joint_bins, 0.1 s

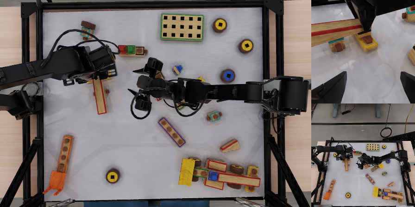R joints -6 117 63 21 10 4, 84 68 62, 26 80 -53, 96 -29 3, 61. L joints 24 95 58 -53 -1 -77, 109 206 44, 2 -1 -100, -18 98 -1, 31. Camera 0 -11 858, 0 0 -100, -1 -100 0

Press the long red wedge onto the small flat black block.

128 128 128 128 128 128 198 131 129 129 127 133 131 0
